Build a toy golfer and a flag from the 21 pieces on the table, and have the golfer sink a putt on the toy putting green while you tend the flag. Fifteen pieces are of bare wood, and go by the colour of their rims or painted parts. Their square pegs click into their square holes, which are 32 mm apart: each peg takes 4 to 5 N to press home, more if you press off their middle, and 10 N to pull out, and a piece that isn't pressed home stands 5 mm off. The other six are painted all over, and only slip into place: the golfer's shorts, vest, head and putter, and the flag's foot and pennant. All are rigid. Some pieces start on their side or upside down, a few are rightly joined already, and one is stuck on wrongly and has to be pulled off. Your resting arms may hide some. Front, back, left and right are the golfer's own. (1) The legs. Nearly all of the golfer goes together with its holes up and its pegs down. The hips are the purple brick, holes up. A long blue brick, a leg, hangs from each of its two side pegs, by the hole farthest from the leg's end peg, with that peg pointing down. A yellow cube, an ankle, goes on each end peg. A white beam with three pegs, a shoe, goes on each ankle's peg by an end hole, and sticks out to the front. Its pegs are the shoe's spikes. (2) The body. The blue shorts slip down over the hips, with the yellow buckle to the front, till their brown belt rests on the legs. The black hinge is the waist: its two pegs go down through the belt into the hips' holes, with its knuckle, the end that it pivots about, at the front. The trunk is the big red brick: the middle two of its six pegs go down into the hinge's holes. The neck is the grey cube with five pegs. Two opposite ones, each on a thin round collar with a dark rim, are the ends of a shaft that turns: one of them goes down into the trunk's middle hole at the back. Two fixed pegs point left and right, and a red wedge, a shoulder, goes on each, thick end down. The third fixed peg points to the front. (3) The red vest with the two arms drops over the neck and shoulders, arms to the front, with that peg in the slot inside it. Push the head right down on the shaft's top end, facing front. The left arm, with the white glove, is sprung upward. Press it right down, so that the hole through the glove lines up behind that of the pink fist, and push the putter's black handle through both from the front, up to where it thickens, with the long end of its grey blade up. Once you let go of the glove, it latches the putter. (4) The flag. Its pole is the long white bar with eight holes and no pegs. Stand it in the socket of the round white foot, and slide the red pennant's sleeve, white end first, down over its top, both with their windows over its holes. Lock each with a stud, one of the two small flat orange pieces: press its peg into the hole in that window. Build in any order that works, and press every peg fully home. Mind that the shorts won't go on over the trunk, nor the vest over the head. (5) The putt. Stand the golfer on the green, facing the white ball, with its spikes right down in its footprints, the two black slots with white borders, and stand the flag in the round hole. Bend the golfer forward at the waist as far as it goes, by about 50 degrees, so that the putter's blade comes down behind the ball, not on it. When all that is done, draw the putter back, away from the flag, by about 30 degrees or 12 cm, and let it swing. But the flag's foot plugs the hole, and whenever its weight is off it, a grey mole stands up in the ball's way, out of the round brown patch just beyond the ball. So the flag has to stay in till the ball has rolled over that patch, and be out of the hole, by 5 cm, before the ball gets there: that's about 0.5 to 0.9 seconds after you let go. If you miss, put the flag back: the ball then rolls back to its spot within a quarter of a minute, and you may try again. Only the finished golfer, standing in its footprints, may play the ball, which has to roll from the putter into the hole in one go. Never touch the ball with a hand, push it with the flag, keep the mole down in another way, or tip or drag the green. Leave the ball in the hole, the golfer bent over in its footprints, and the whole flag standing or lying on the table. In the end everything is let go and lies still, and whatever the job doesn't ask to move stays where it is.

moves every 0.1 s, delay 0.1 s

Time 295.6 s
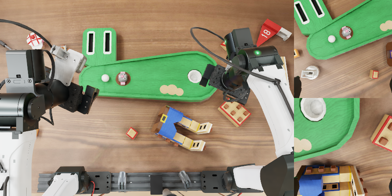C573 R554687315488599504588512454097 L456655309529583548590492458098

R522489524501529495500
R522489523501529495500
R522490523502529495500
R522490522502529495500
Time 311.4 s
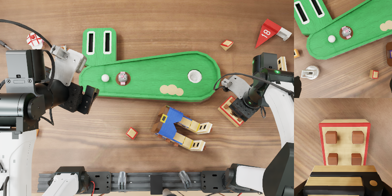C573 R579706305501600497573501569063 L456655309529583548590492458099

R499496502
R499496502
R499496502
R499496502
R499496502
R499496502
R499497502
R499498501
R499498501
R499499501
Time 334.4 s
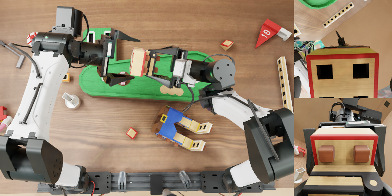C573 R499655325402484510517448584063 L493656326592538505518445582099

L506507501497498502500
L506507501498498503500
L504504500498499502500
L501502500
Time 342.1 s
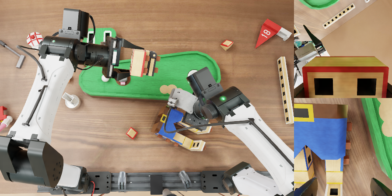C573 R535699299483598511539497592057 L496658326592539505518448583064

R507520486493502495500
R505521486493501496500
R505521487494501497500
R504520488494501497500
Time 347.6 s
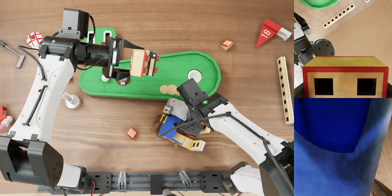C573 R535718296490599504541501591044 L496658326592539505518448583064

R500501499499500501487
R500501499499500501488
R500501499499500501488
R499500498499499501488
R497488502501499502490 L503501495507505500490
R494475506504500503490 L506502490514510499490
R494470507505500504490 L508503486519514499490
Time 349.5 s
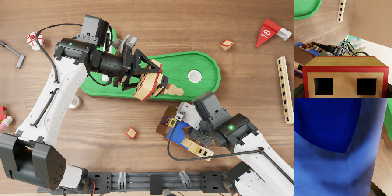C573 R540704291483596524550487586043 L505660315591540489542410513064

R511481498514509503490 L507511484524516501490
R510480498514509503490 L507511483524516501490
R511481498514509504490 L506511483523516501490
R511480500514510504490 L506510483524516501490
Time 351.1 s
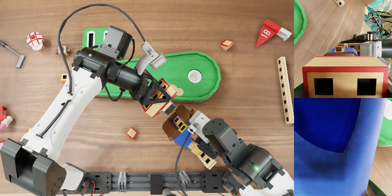C573 R545695287483583552564469570043 L513664304584551480528429435064

R494472512508503505490 L499505496
R496472512508504505490 L499505496
R496473511508503505490 L499506496
R496474511508503505490 L499506496
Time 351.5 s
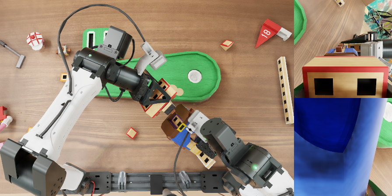C573 R544694287483583552564469570043 L513664304584551480528429435064

R497474511508503505490 L499506496
R497474511508503505490 L499506496
R497474511508503505490 L499506496
R496474511508503505490 L500504497
R496474511508503505490 L500502498
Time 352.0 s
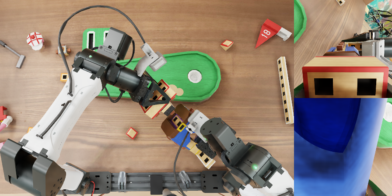C573 R544693288482583553565469570043 L512666303583552480528429435064

R498479509507503504490
R500483507506503503490
R499484507506503503490
R499484506505503503490
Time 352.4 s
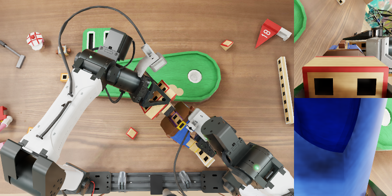C573 R543692288482582555565468569043 L512666303583552480528430435064

R499484506505503503490
R498484506505502504490
R498484506505502503490
R498484506505502503490
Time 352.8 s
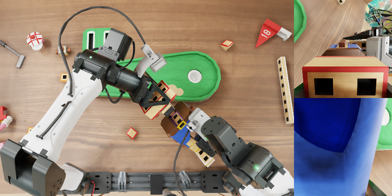C573 R544692289482582555566468568043 L512666303583552480528430435064

R498484506505502503490
R498484506505502503490
R498484506505502503490
R499487505504501503490
R499491503503501502490
R500495501
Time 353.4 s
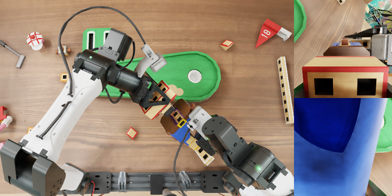C573 R543689290481580557567468567043 L512666303583552480528430435064

R500496501
R500496501
R500497501
R497496502
R495495504
R494493505501499502490
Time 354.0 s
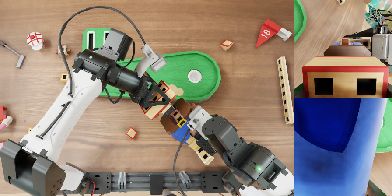C573 R543688290481579558567467566043 L512666303583552480528430435064

R494494505
R494495505
R493496505
R495497503
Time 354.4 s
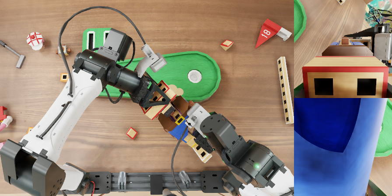C573 R541687292481579559568467566043 L512666303583552480528430435064

R497498501
R498498500
R498498500
R498498501
R498498500
R499498500
R499498500
R499498500
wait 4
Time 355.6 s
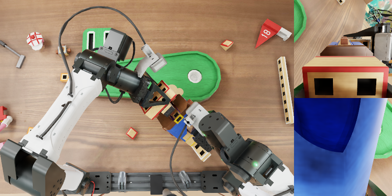C573 R540686292480579559568468566043 L512666303583552480528430435064

hold
hold
hold
hold
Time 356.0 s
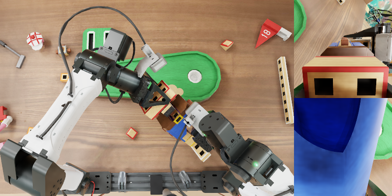C573 R540686292479579558567468567043 L512666303583552480528430435064

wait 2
R498500501501500501490
R496500502
R494498503
R494497504
R495497503
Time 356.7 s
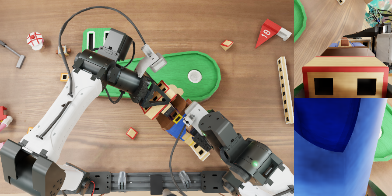C573 R539686293479578559567468567043 L512666303583552480528430435064

R497498502
hold
hold
hold
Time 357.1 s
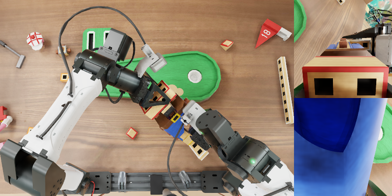C573 R538685293479579558566468568043 L512666303583552480528430435064

R500498501
R500497501
R501496502
R502496502501502500490
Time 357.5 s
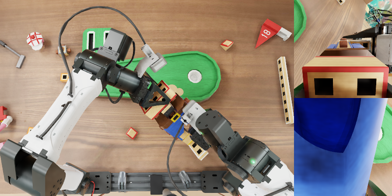C573 R538685293479578558567468567043 L512666303583552480528430435064

R502497501
R502498501
R502497502
R502497502
R502498501
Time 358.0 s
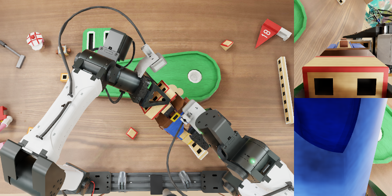C573 R538685293479579558567468567043 L512666303583552480528430435064

R501498500
R501498500
R501498500
R501498501
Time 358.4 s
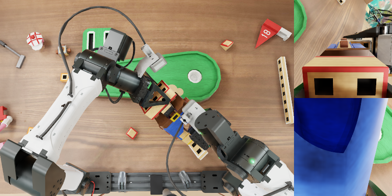C573 R538685293479578559567468567043 L512666303583552480528430435064

R501498501
R502498501
R502498501
R502498501
R502498501
R502498501
R501499501
hold
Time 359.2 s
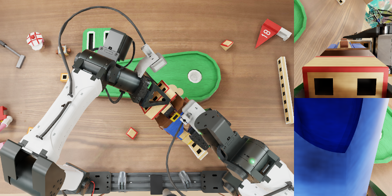C573 R538685293479578558567468567043 L512666303583552480528430435064

hold
R501499501
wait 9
R501498502
R502497504501502500490
R503496504501503499490
R503495505502503499490
R504495505503504500490
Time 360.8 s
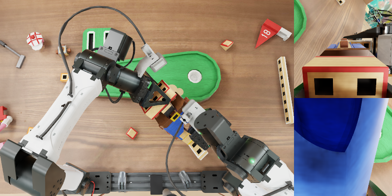C573 R538684293480579558567468566043 L512665303583552480528430434064

R504495506503504500490
R503495506503504500490
R503495505503504500490
R501497503501502501490
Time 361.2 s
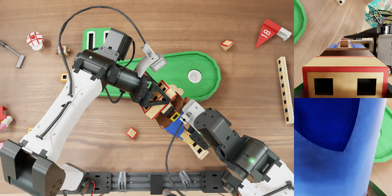C573 R538684294481579559567467566043 L512665303583552480528430434064

R498498501500500501490
R498498501
R499498501
R499498501
R498498501
R498498501
R499498501
R499498501
R498498501
R498498501
R501497503501502501490
R503496505502504501490
R505495507503505501490
R507494508504506501490
R508494509504507501490
R508493510504508501490
R507493509504507501490
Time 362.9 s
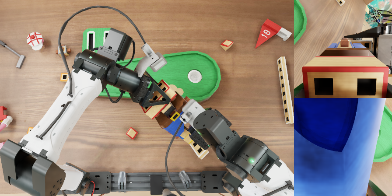C573 R538684294482578559567466565043 L513665303583552481528430434064

R507493509504507501490
R504495507503505501490
R501496505502503502490
R499497503501501502490
R499497503
R499497503
R499497503
R499497503
R499497503
R499497503
R499497503
R499498503
R499498502
R505504498500500502490
R511510495
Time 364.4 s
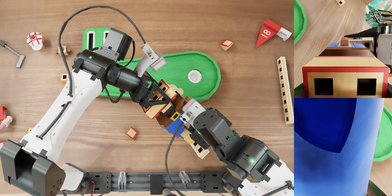C573 R539684294482578559568466565043 L513665303583552481528430434064

R510510495
R513516493
R514519492 L499502501
R513523489497499498490 L499501503
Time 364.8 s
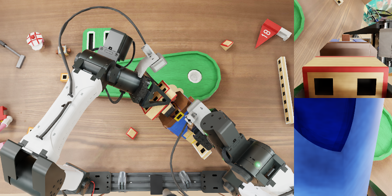C573 R541684293479576561570468564043 L513665302584551479526429435064

R513522491497499497490 L498502504
R505516496497499495490 L497502505
R499510501496499494490 L497502505
R499509501497500495490 L498502505
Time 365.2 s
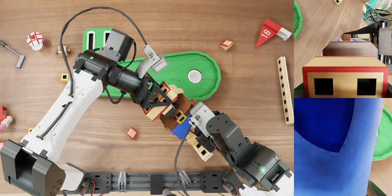C573 R541685292477576561570469565043 L513665302583551479527429434064

R500507500498500496490 L498501504
R502505498499499497490 L499499503
R502505498499499497490 L499498503
R502505498499499497490 L499498503
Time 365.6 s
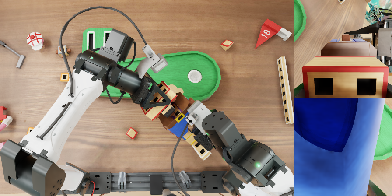C573 R541685293479577560570469565043 L513666302582553480528430434064

R502505498499499497490 L499498503
R502504497499499497490 L500498502
R502504497 L499498502
R502504498 L500498502
R502504498 L500498502
R502504497 L500498502
R502504497 L500498502
R502504497 L500498502
R502504497 L500498502
R502504498 L500498501
R503504498
R502504498
R502504498
R502504498
R502504498
R502504498
R502504498
R502504497
R502504497
R502505498
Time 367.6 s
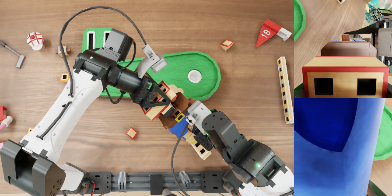C573 R541685293479577560570469564043 L513666303583552480528430434064

R501505497
R498506495498499499490
R497506495
R496507494497500499490
R497507495497499499490
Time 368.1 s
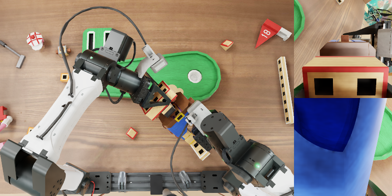C573 R540685293480576561571468563043 L513665302583552479527430435064

R497506495497498499490
R498506495497497499490
R498506495497497499490
R498505495497497499490
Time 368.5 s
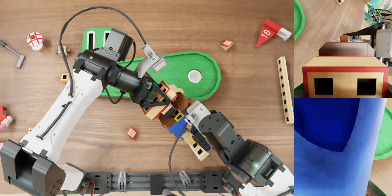C573 R540685293480577561572469562043 L513665302583552479528430434064

R498506495497497499490
R498505495497497499490
R498506495497497499490
R498505495498497499490
R498506495497497499490
R498506495497497499490
R498506495497497499490
R498506495497497499490
R498506495497497499490
R498505495498497499490
R498505496498497499490
R498505496498497499490
R499505496498497499490
R499505496498497498490
R498505496498497499490
R499505496498497499490
R499504496498497499490
R499504496498497499490
R498504496498497499490
R498504496498497499490
R497505495498496499490
R496505493498496499490
R497505494498496499490
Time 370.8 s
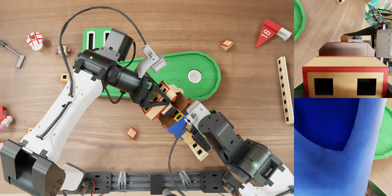C573 R539686293480577560571470563043 L513666302583552480528430434064

R498505495498497498490
R499504496498497498490
R499504496498497498490
R499503497498497499490
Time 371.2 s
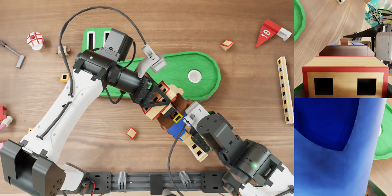C573 R539686292480577560571470563043 L513666302583552480528430434064

R499503497499497499490
R499503497499497499490
R499503496499497499490
R499504496498497499490
R499504497498497499490
R499504497498497499490
R499503496499497499490
R498503496499497499490
R499504497498497499490
R499504497498497499490
R499503497499497499490
R498503496499497499490
R499504496499497499490
R499504497499497499490
R499504497498497498490
R499504497498497498490
R499503497499497499490
R499503497499497499490
R499503497499497499490
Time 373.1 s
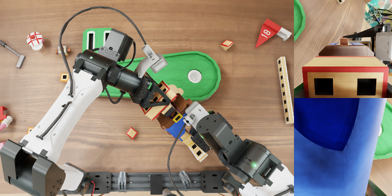C573 R539686292480578559571470564043 L513666302583552480528430434064

R499504497499497498490
R499503497499497499490
R499502497499497499490
R499502497499497499490
R499502497499497499490
R499502497499497499490
R499502497499497499490
R499502497499497499490
R499502497499497499490
R499502497499497499490
R498502497499497499490
R498502498
R498502498
R498502498
R498502498
R498502498
R498502498
R498502498
R499501498
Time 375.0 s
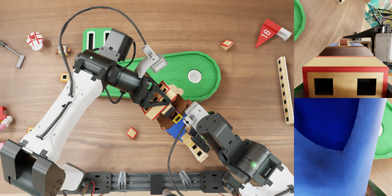C573 R539686292479578559570470565043 L513666302583552480528430434064

R499501499
hold
hold
hold
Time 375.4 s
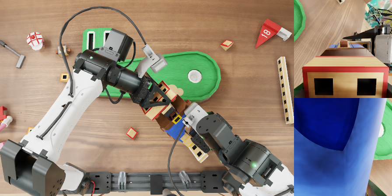C573 R539686291479578558569470566043 L513666302583552480528430434064

R500499501
R500497502501500501490
R497495504
R495493505
R495493505
R497495504
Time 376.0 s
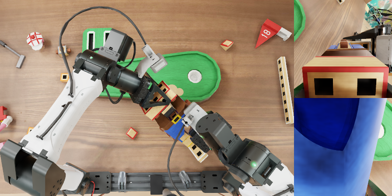C573 R538686292478578558569470566043 L513666302583552480528430434064

R498496503
R498496503
R498496503
R498496503
R498496503
R498496503
R499496503
R499496502
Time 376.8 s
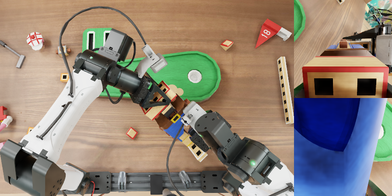C573 R538685292479579558569470566043 L513666302583552480528430434064

R499497502
R499497502
R499497502
R499497502
R499497502
R499497501
R498498500
R499499500
hold
